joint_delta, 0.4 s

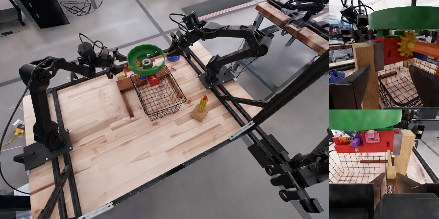R joints -61 48 30 -19 -53 -32, 141 -225 203, 4 93 -37, 100 -4 0, 14. L joints 41 122 66 63 71 -6, 180 -6 195, -51 -86 3, -86 51 0, 57. Camera -445 102 774, 44 -23 -87, -46 -89 1

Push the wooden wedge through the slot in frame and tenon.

R580535506579567565486 L500500500500500500501
